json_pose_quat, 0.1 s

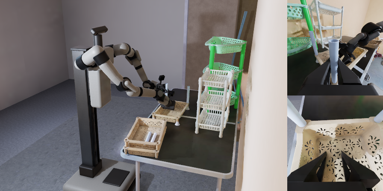R 443 265 18, 10 72 -69, 99 -12 1, 42. L 393 331 131, 75 -67 0, -67 -75 0, 14. Camera 918 -1653 842, -32 88 -34, 94 34 0
{"right": {"position": [0.443, 0.265, 0.018], "rotation": [0.256, -0.688, -0.611, -0.298], "gripper": 0.042}, "left": {"position": [0.393, 0.331, 0.131], "rotation": [0.252, 0.660, -0.253, 0.661], "gripper": 0.014}}

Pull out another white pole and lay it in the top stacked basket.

{"right": {"position": [0.442, 0.255, 0.006], "rotation": [0.247, -0.694, -0.611, -0.288]}, "left": {"position": [0.394, 0.330, 0.143], "rotation": [0.252, 0.657, -0.255, 0.663], "gripper": 0.000}}
